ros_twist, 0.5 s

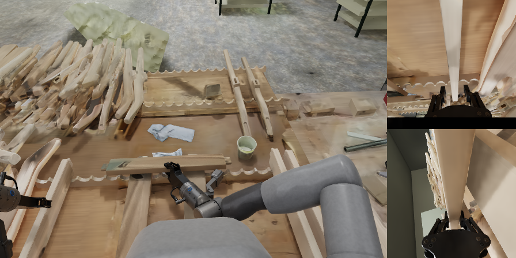R 557 87 99, 83 50 -25, -28 -1 -96, 21. L 405 448 133, 48 0 -88, -1 100 0, 41. Camera -45 20 790, 76 -3 -65, -4 -100 0

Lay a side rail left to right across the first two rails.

right_twist: {linear: {x: 0.000, y: 0.000, z: -0.001}, angular: {x: 0.00, y: 0.00, z: 0.00}}
right_gripper: {position: 0.000}
left_twist: {linear: {x: 0.000, y: 0.000, z: 0.000}, angular: {x: 0.00, y: 0.00, z: 0.00}}
left_gripper: {position: 0.040}
